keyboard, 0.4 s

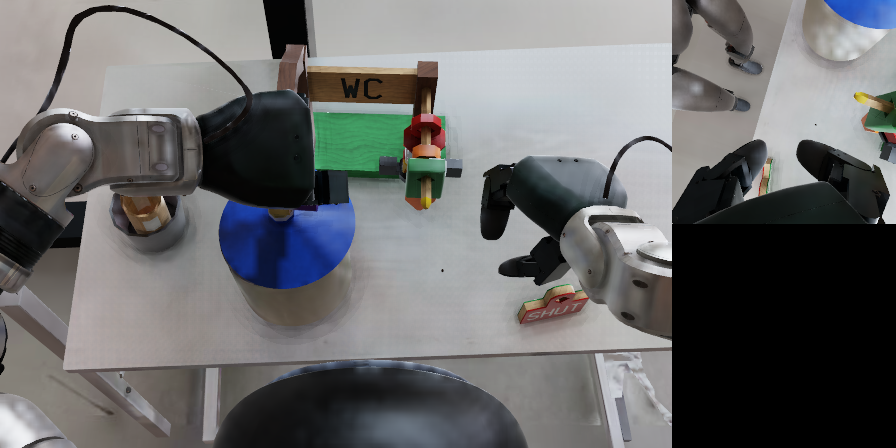R 130 617 290, -35 93 -11, -30 1 95, 24, tips -14 69 131, -14 102 128, -50 44 61. L -69 556 321, -8 98 17, 99 10 -11, 37, tips 29 63 122, 32 108 128, 53 42 46. Camera 766, -3 89 46, 100 3 0

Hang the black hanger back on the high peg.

R> d49 f12 s1 i3 e4 l15 z7 thumb 0 -1 0 L> x37
